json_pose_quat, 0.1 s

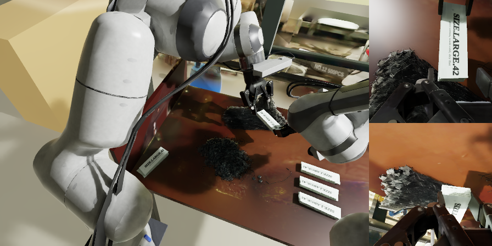R 493 -105 103, 36 43 -83, -76 65 0, 37. L 562 -22 109, -32 -42 -85, -79 61 -1, 59. Camera -119 12 731, 61 25 -75, 37 -93 -1
{"right": {"position": [0.493, -0.105, 0.103], "rotation": [0.267, -0.398, 0.869, 0.124], "gripper": 0.037}, "left": {"position": [0.562, -0.022, 0.109], "rotation": [0.247, 0.421, -0.864, 0.124], "gripper": 0.059}}

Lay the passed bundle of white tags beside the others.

{"right": {"position": [0.481, -0.131, 0.099], "rotation": [0.256, -0.462, 0.838, 0.139], "gripper": 0.000}, "left": {"position": [0.540, 0.013, 0.121], "rotation": [0.258, 0.373, -0.885, 0.105]}}
